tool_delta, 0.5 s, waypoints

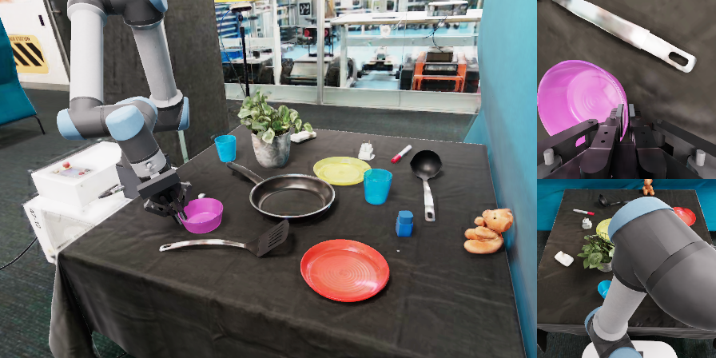R -264 510 776, 23 97 10, -88 25 -40, 5. Camera 552, -3 47 88, 100 7 0

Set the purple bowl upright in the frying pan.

R500485475500500500495
